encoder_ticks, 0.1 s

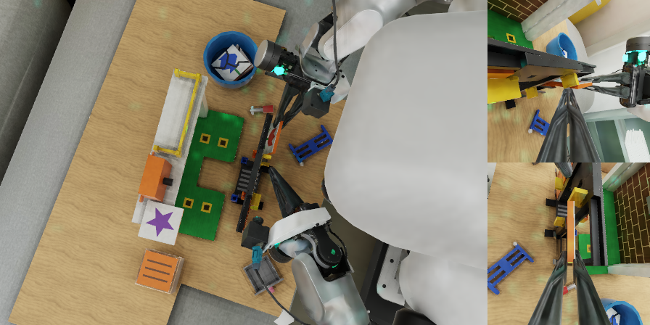R joints -43 -62 66 -21 19 29 9, 221 -94 137, 19 73 -66, 93 8 36, 6. L joints -3 23 -46 -25 -69 17 5, 204 -7 146, 68 -69 -26, -20 -51 84, 0. Camera 202 130 955, 6 -17 -98, -94 -34 0
1559,1339,2793,1811,2264,2378,2149,6,2018,2311,1529,1768,1265,2242,2100,0

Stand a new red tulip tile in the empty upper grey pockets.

1536,1336,2828,1812,2268,2361,2145,0,2018,2311,1529,1768,1265,2242,2100,0
